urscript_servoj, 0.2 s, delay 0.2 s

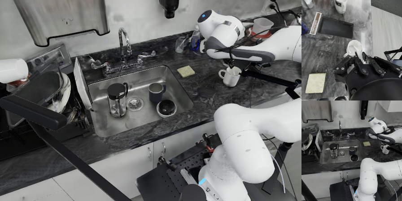R joints -110 62 96 -127 -92 80 -76, 397 -379 296, -18 -52 -84, -98 5 18, 25. Camera -153 403 997, 57 -32 -75, -49 -87 0
servoj([-1.9259, 1.0890, 1.6717, -2.2231, -1.5976, 1.3977, -1.3204])
rq_move(181)

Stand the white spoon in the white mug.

servoj([-1.9162, 1.0996, 1.6348, -2.2760, -1.6515, 1.4282, -1.2585])
rq_move(255)
